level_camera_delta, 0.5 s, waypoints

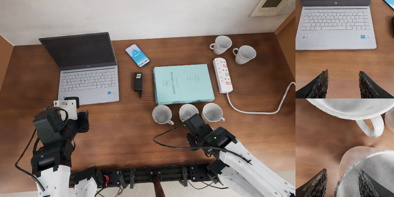R 216 730 93, 9 98 20, 94 -15 32, 41. L -273 616 175, -4 71 70, 100 -1 7, 42. Camera 789, -1 93 36, 100 1 0

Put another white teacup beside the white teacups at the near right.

R508443512501498499501 L500499500499500500501
